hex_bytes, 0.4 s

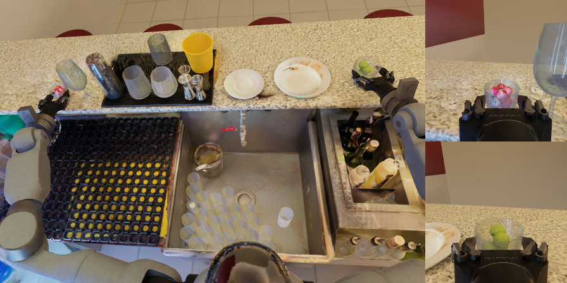R 449 779 720, -11 27 96, 99 1 11, 82. L -711 781 733, -10 26 96, 99 0 11, 59. Camera 1088, -10 86 50, 99 12 0

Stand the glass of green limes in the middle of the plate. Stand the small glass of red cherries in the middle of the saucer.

7FE7FD8008008008009A58078038007FF80780DD3F
